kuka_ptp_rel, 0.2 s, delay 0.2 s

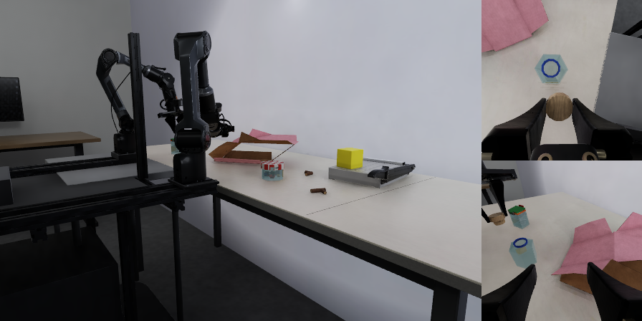R joints 43 91 -20 -21 -48 8, 243 -23 131, 50 79 -36, 85 -53 1, 66. L joints -9 70 -40 -21 58 81, 195 194 140, 7 -31 -95, -99 -16 -2, 33. Camera -471 -1174 271, 58 79 -18, 80 -60 -1

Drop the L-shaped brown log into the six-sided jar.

R: PTP_REL {A1 -3.55, A2 -2.02, A3 1.53, A4 -1.22, A5 0.55, A6 0.92}
R: GRIP(59.1)
L: PTP_REL {A1 0.93, A2 -0.59, A3 0.31, A4 -0.45, A5 0.51, A6 1.14}
L: GRIP(0.0)
